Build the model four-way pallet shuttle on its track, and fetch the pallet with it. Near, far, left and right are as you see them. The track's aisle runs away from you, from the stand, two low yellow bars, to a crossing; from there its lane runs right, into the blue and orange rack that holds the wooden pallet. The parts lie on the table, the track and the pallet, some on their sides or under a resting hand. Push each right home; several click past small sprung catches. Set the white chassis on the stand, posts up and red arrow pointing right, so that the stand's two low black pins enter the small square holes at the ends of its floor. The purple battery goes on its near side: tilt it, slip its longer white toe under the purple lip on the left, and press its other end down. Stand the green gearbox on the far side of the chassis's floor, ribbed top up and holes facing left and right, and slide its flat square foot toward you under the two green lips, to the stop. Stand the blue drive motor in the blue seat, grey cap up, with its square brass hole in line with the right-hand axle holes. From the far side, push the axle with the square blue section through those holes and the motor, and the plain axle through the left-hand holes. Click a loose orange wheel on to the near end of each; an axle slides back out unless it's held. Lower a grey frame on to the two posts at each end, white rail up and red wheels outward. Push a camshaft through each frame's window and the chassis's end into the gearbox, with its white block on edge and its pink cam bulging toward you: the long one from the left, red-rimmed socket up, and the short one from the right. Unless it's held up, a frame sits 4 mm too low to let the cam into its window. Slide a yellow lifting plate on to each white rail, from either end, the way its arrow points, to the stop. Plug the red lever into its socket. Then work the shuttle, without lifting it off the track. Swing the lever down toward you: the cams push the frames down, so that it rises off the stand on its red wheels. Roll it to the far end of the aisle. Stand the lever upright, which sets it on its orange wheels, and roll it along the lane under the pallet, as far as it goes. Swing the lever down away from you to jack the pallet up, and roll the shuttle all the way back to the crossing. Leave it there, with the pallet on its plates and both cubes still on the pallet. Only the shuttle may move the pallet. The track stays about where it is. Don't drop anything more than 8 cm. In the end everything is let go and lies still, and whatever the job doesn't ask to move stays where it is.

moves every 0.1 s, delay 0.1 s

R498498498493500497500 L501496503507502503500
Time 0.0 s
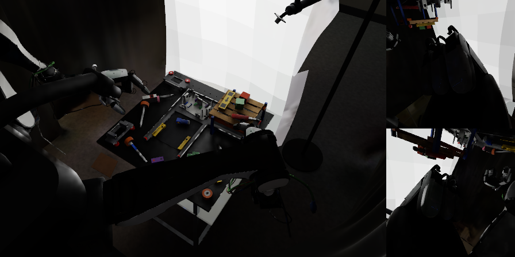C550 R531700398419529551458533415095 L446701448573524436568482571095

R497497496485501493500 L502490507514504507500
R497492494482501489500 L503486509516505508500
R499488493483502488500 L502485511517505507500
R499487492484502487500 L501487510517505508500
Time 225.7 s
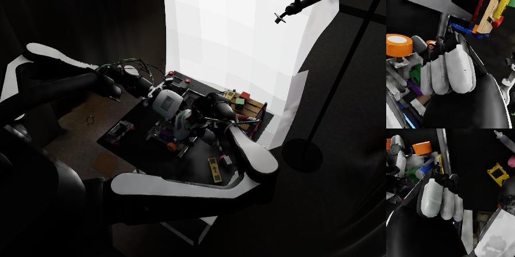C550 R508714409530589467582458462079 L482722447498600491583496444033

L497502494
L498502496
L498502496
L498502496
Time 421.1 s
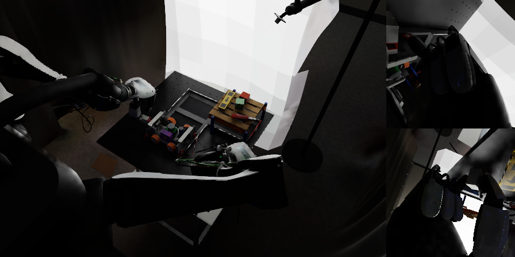C550 R531725396476570567406500466017 L454711442541588476556497583027

L498500502
L498499502
L499499503
L499500503
L499500502
L499500502
L498500502
L498500502
L499500502
L499500503
L499500502
L498500502
L499499502
L499499503
L499500503
L498500502
L499500502
L499500502
L499500502
L498500502
L498500502
L499500503
R500488500 L499500503
R500475500 L499500502
R501478501 L498500502
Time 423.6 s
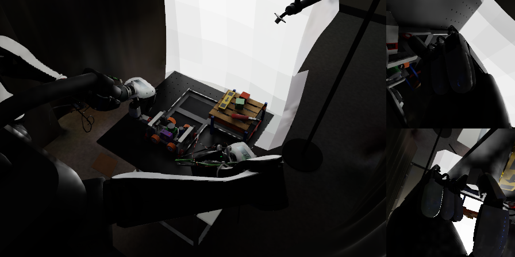C550 R529722395475572565406499465017 L454711442541588476556497583027

R504488501 L499499502
R503497500 L499499502
R502498500 L499500502
R501498500 L498500502
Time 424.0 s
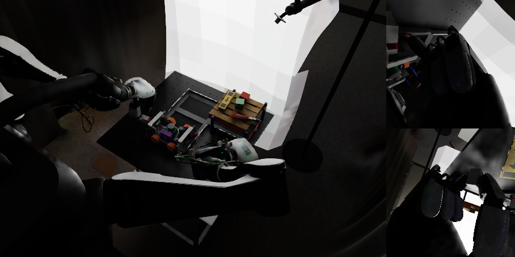C550 R530720396475571566406499466017 L454711442541588476556497583027

L498500503
L499500503
L499500502
L499500502
L499500502
L499500502
L499500502
L499500502
L499500502
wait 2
R495500503500493500490 L510491500501506505507
R490500507500486500490 L521484499501513509507
R487500508500481500490 L534479496499515507509
R487500507499481500490 L536481494498516507508
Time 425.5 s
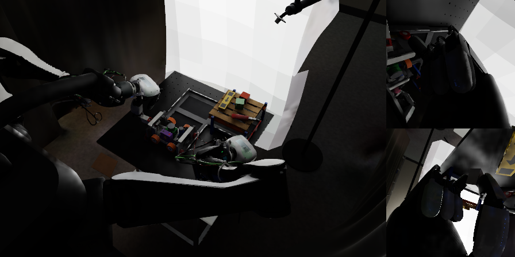C550 R526719398465570562413500452017 L459706443526593474567502575029

R489499506499481500490 L535482494498516507510
R489499507500481500490 L535483494498516507508
R490499507500481500490 L535485494498516508510
R489500506499481500490 L535486494498516508509
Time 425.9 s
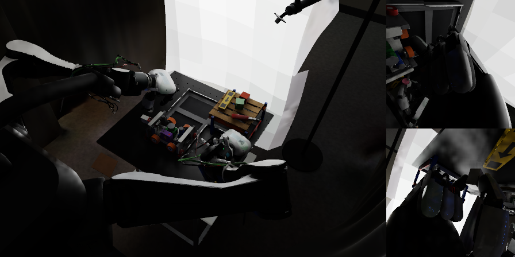C550 R521718402450570552428500430017 L470700442506595471581513557035

R489500506499481500490 L535487493498516508510
R489500507499481499490 L535488493498515509508
R495500505500489499490 L535489493498515509507
R499500502500496500490 L534490493498516509506
